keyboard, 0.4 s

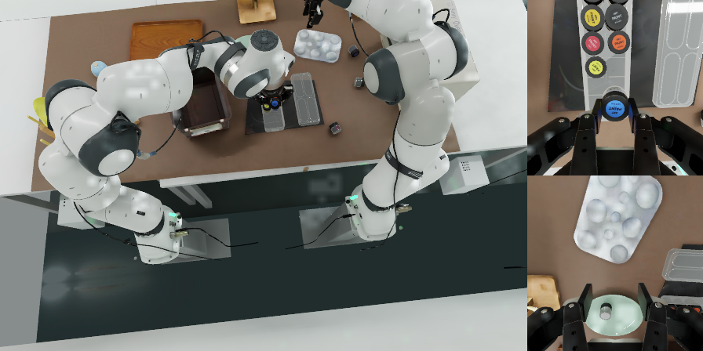R 150 925 871, -14 99 -1, 19 1 -98, 57. L 27 973 553, 10 99 5, 99 -10 14, 34. Camera 1086, -1 96 28, 100 1 0

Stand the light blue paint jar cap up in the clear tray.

R> d2 f13 w9 i1 l3 L> d1 f11 w1 j3 x33
